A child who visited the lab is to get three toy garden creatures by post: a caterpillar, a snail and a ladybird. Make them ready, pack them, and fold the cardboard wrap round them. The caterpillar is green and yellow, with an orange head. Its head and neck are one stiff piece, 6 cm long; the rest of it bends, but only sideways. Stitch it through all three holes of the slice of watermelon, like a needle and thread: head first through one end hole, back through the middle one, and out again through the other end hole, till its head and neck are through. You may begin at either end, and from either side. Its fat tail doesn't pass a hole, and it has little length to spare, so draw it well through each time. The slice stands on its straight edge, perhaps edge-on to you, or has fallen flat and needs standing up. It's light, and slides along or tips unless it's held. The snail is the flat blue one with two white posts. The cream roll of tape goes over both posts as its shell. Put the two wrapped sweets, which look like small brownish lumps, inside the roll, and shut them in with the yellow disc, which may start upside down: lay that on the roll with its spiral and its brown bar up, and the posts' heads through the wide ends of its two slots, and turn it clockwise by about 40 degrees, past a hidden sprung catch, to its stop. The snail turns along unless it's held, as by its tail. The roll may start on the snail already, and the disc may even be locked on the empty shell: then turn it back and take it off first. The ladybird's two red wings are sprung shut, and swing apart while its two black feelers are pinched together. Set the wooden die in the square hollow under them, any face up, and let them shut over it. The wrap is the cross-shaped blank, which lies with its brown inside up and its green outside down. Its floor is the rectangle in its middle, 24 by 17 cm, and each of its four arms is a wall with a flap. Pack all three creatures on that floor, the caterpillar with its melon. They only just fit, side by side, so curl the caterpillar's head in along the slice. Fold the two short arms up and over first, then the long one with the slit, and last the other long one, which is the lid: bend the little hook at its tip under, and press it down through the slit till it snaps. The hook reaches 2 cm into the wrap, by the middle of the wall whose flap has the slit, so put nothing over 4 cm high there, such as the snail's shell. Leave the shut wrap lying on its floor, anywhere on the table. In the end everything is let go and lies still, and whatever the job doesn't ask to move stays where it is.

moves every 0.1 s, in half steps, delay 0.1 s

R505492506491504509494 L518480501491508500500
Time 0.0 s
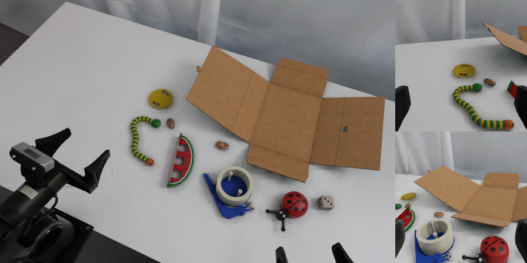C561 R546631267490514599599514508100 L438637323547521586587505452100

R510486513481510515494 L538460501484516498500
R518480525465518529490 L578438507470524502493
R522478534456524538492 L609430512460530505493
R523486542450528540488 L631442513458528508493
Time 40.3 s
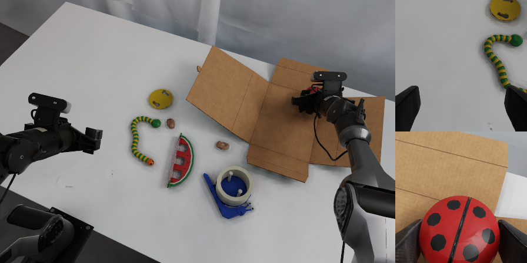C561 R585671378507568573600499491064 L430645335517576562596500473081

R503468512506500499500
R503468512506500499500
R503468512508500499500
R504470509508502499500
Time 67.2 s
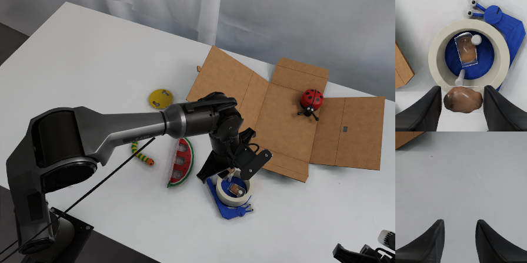C561 R582645266535577554584500446028 L520661313515599493422507437039

L515502484505518506500
L509500491504512505500
L504498498503508503500
L501496502503506503500
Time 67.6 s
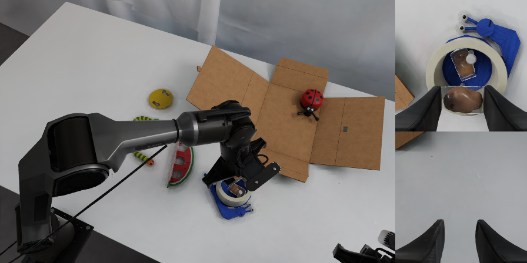C561 R582645266535577554584500446028 L522661310512599493418506443039

L499496503
L499496503
L499496503
L499496503
L499496503
L499496503
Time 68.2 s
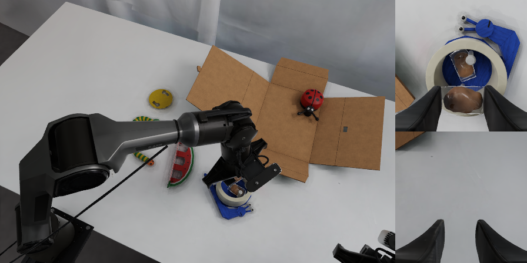C561 R582645266535577554584500446028 L522661310512599494417506444039

hold
hold
hold
hold
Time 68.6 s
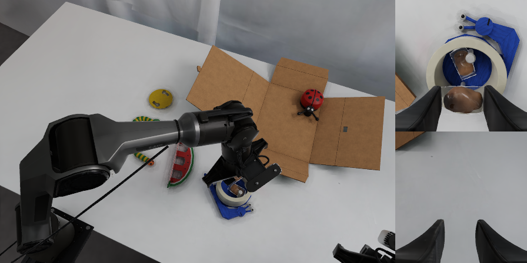C561 R582645266535577554584500446028 L522661310511599495417506445039

hold
L501506497
L503512492
L504518489500502500500
L501522487
L500528491
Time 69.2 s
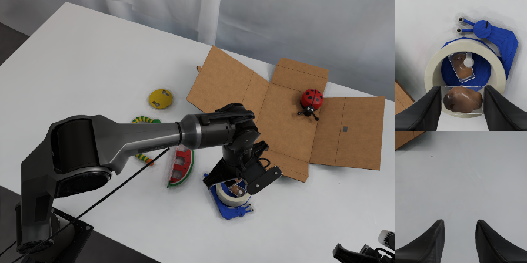C561 R582645266535577554584500446028 L522662309510599494416506446039

L501534493
L501538497
L501540497
L501542497
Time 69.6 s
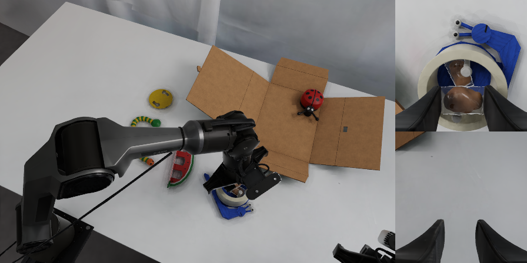C561 R582645266535577554584500446028 L522666308510599494416506446039

L502542499
L502530499
L499518498
L499510498
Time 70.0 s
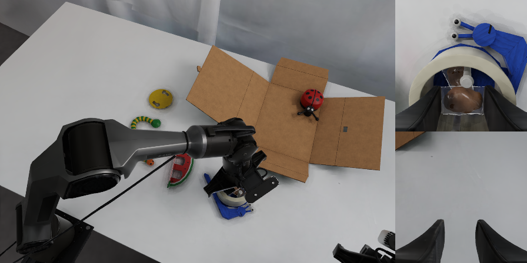C561 R582645266535577554584500446028 L523671308510599495416506446039

L499506498
L499506498499500498514
L499506498
L499506498499500498496
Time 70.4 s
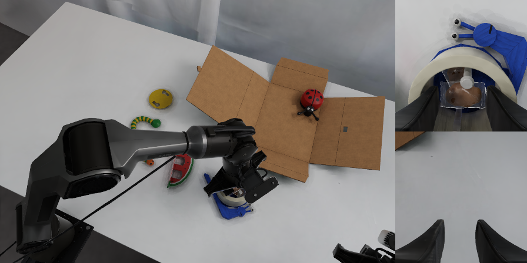C561 R582645266535577554584500446028 L523672308510599495416506446047

L497506497498500501492
L497506497
L497506497
L497504497
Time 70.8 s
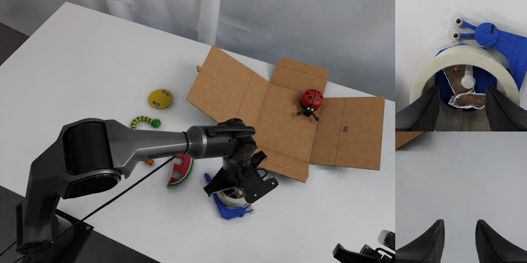C561 R582645266535577554584500446028 L523672308510599495415506447043

L497504497
L497504497
L497504497
L497504497
L497504497
L497504497
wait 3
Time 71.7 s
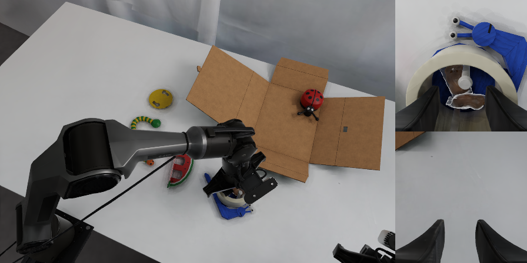C561 R582645266535577554584500446028 L522672308510599494415505447043

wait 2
L499482503501500497500
L497466503
L495438504502500495500
L494414505501498493500
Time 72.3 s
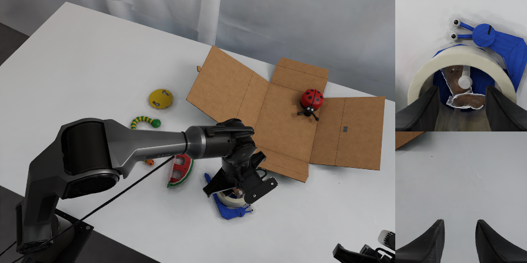C561 R582645266535577554584500446028 L522671308511599494416506447043

L470412535509484491505
L445418564517468488505
L421438597524450485507
L410452617529440482505
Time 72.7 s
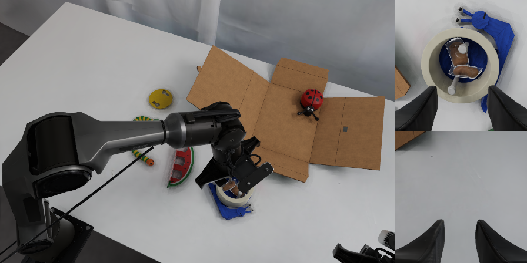C561 R582645266535577554584500446028 L516658312516599499421512440048

L413462629533436476508
L418464634536434473507
L421464632535436467510
L420462630534436463507
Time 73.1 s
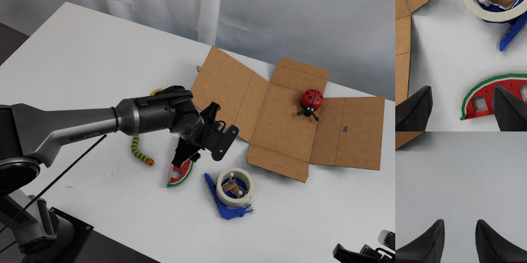C561 R582645266535577554584500446028 L501653332522595523449531420059

L421460626534440458511
L423460620532442455508
L421464612528444450511
L421466608526446445508
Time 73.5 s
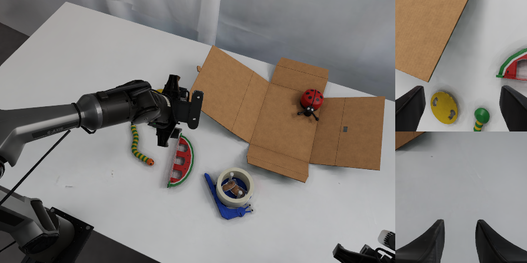C561 R582645266535577554584500446028 L486650352528584547487552416073

L425476595517452440514
L428486587511456436511
L437502570498462433506
L449512556489468432500
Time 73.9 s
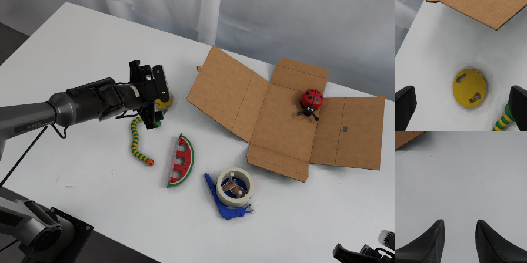C561 R582645266535577554584500446028 L472649367536569563529555422089

L471512533489482452500
L482532519474490452500
L483550516466490449500
L490560518460492450500
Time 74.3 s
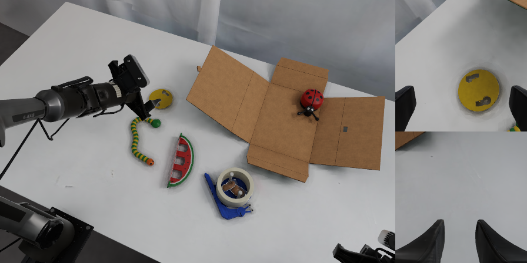C561 R582645266535577554584500446028 L464654374548562562556532424089

L502562519461496456500
L510546517470500467500
L512528521480500476500
L511514519488500483500
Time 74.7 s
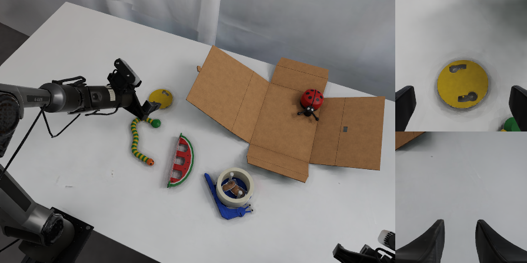C561 R582645266535577554584500446028 L464665375559563551562505422089

L509506516492500488500
L508500512497502493500
L505496511
L504492509
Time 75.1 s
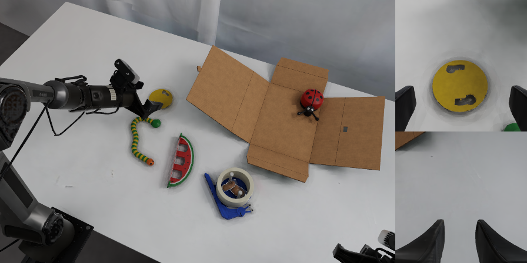C561 R582645266535577554584500446028 L465666376561563549563500422089

L504492509
L503492507
L504492509
L504492509
L503492507
L503492507
L503492507
L503494507
L503492507
L503492507
L510504513
L519516518
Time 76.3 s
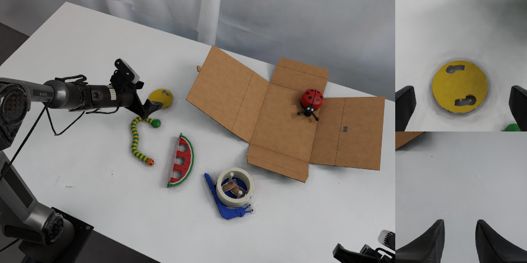C561 R582645266535577554584500446028 L465667377561563548563499422089

L523524522
L526526523
L527526525
L527526525505502498500
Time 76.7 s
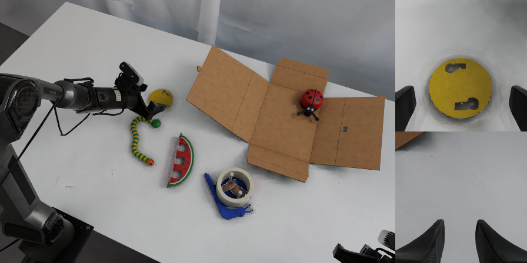C561 R582645266535577554584500446028 L467672379561563548563498422089

L529526526505502498500
L529526526505502498500
L522514521
L516500515
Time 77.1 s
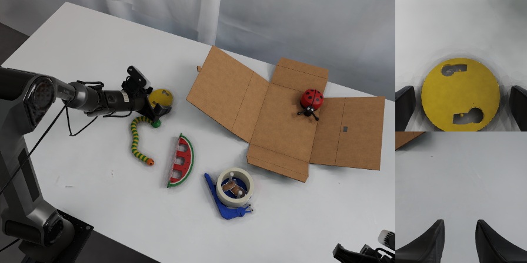C561 R582645266535577554584500446028 L470678381560564548563499422089

L511492510
L511490510
L511490510
L509490509
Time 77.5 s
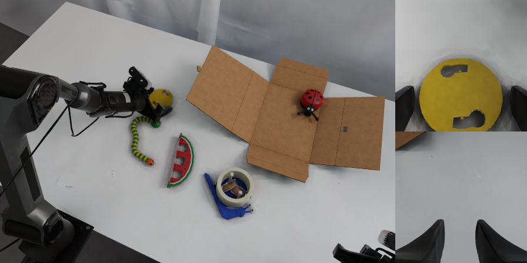C561 R582645266535577554584500446028 L470679381560563548563499422089

L509490509
L509490509
L509490509
L509490509
L509490509
L509490509
L508492507
L506496504
L504498500
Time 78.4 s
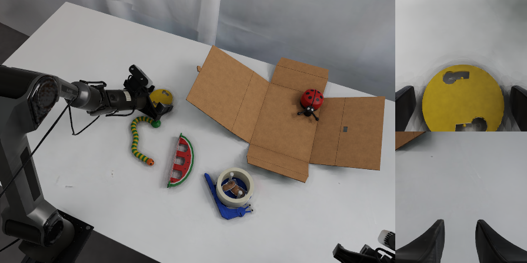C561 R582645266535577554584500446028 L471678383561562549563500422089

L504500500
L504500500
L504500500
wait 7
L500500500500500500495
L500500500500500500495
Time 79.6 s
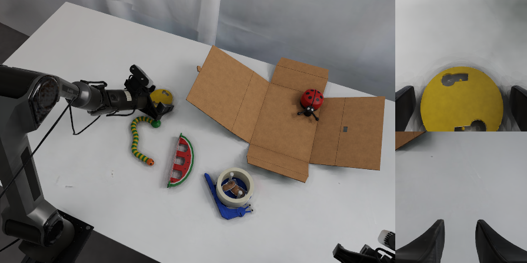C561 R582645266535577554584500446028 L471678383562562549562500422088

L500500500500500500492
L500500500500500500492
L500500500500500500492
L500500500500500500492
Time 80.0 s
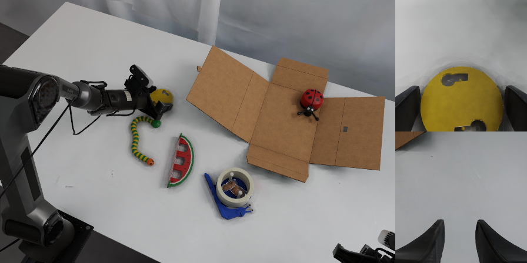C561 R582645266535577554584500446028 L471678383562562549562500422078

L500500500500500500492
L500500500500500500492
L500500500500500500495
L500500500500500500495
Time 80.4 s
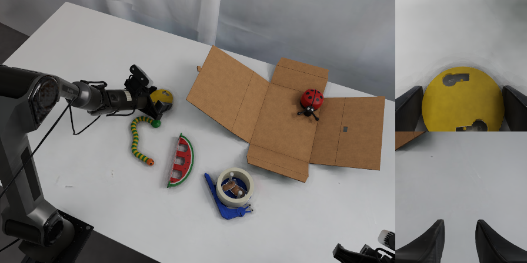C561 R582645266535577554584500446028 L471678383562562549562500422073

L500500500500500500506
hold
hold
hold
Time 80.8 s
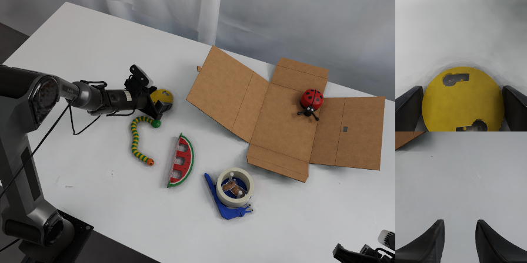C561 R582645266535577554584500446028 L471678383562562549562500422073

L500482500
L499466498
L496444500501500502500
L492426501502500505500
L475450507513506529500
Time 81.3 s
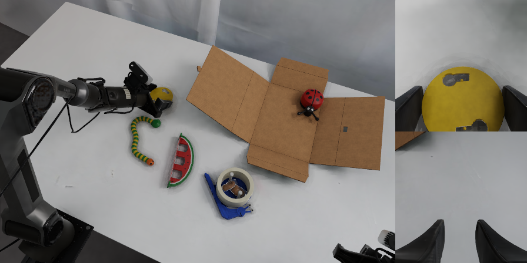C561 R582645266535577554584500446028 L472673382562562548562499422073

L459480512525510550500
L447498513532514567500
L438500513533516573500
L433496513532518576500
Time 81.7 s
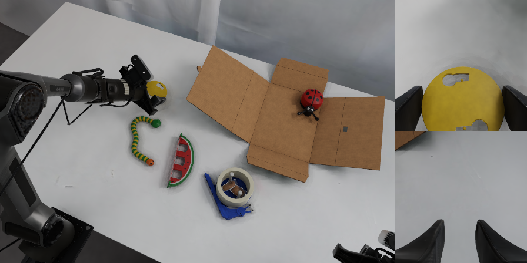C561 R582645266535577554584500446028 L467670384549570552554523419073

L430494510530518576500
L427494509526518578500
L424494508523518580500
L421494505516518580500
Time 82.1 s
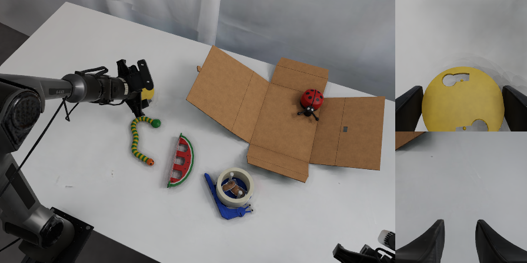C561 R582645266535577554584500446028 L457670385526576559528553420073

L419494499511520583500
L418492498506516581500
L418488498503514580500
L420486499500514579500
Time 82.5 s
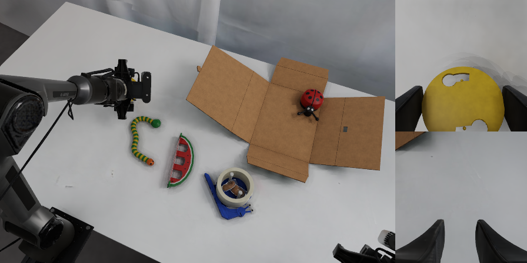C561 R582645266535577554584500446028 L446671385500579562490561422073

L422488498497516580500
L425492494490516581500
L426494492487516583500
L430492490482514583500
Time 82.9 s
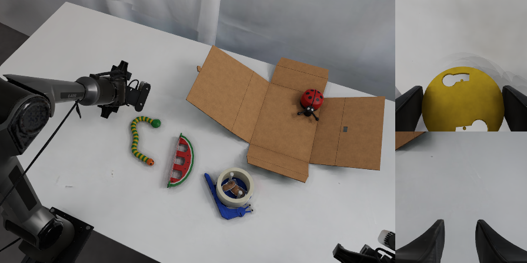C561 R582645266535577554584500446028 L434670384471574560455545423073

L433490488480514582500
L442488489482512572500
L451488489481510561500
L462488493486506548500
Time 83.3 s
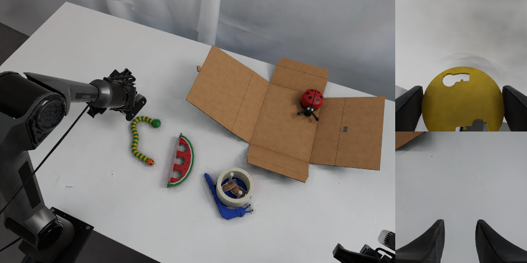C561 R582645266535577554584500446028 L427670383449565556437516424073

L471488493490504537500
L476488495494502527500
L481488497496500521500
L485488500498500516500
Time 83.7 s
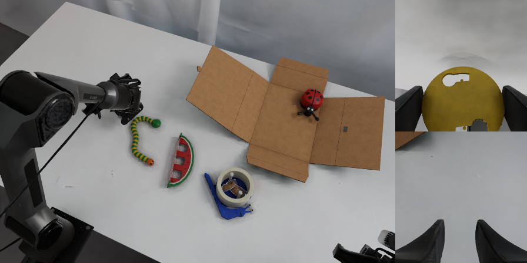C561 R582645266535577554584500446028 L424670382442561554434503425073

L487488499499500512500
L487488499500500509500
L487488499501500508500
L488488499501498508500
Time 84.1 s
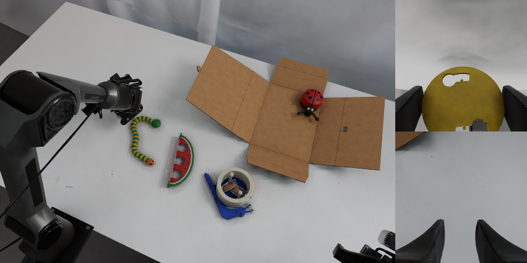C561 R582645266535577554584500446028 L424670382441561554433502426073

L488488499501498508500
L487488499501498508500
L487488499501498508500
L487490499501498508500
L487488499501498508500
L487488499501498508500
L487488499501498508500
L487488499501498508500
L484494498502498510500
L485502500502498510500
L488506499501498508500
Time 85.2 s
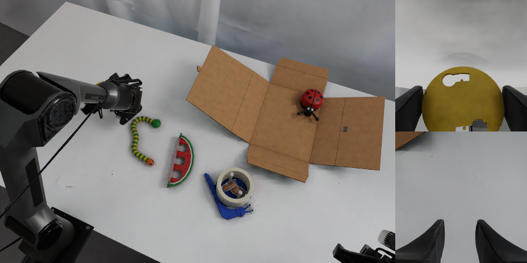C561 R582645266535577554584500446028 L423669382440559554433500426073

L490512498
L493512499
L495514498
L495510498
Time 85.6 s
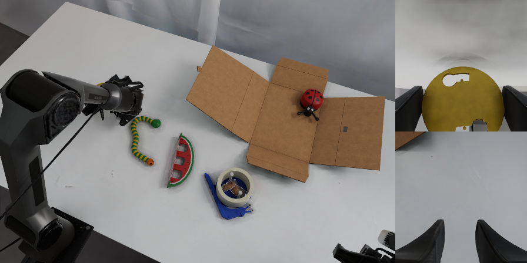C561 R582645266535577554584500446028 L423671382439558554433499425073

L495504498
L495502498
L495500498
L495500498
L494500496
L494500496
L495500498
L494500496
L494500496
L494500496
L494500496
L494500496
L494500496
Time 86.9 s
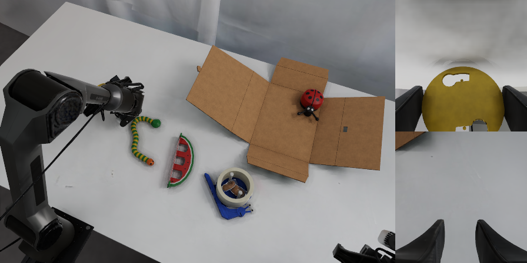C561 R582645266535577554584500446028 L423672382438557554433499425073

L496502495
L497502497
hold
hold
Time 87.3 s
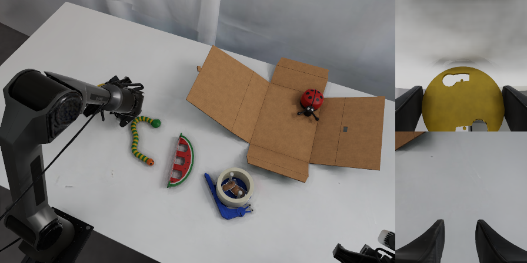C561 R582645266535577554584500446028 L422672382438557554434499425073

L499502498500500500515
L499502498500500500515
L499502498500500500508
hold
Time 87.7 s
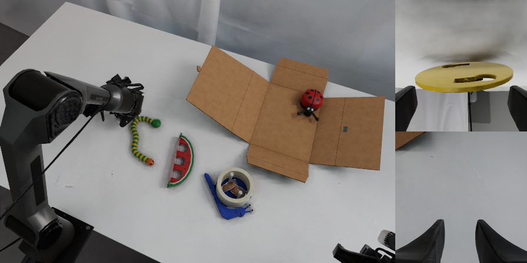C561 R582645266535577554584500446028 L422672382438557554434499425087

hold
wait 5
L502486499499500498500
L504470500498502496500
L503458497496492486495
